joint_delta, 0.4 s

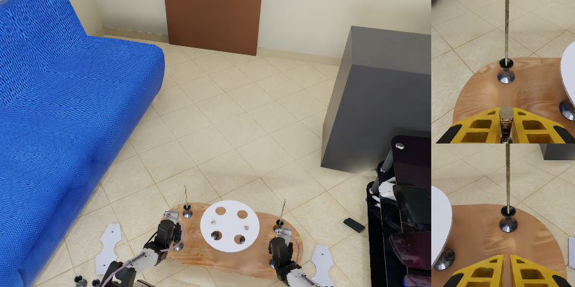R joints 27 60 20 10 28 16, 308 -237 307, 90 -6 -43, -8 -100 -2, 4. L joints -18 62 23 13 -13 -7, 332 242 315, 90 -5 -43, -6 -100 0, 6. Camera -531 -46 1697, 71 8 -70, 12 -99 0

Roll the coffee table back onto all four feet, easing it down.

R503488490498498477520 L496503484519491501518
